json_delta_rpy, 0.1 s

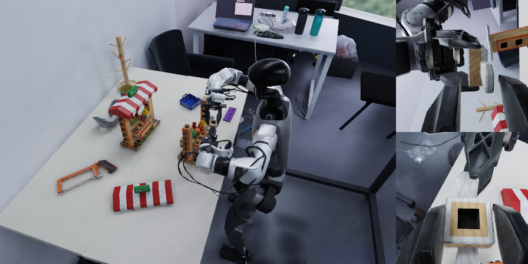R 203 99 258, -21 82 -54, 91 36 19, 31. L 194 134 250, 11 -99 0, 20 3 -98, 25. Camera 13 864 972, 23 -68 -70, -95 -31 0

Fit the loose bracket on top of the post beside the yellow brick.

{"right": {"grip": 0.24}, "left": {"position": {"x": 0.1, "y": -0.6, "z": 0.5}, "grip": 0.29}}
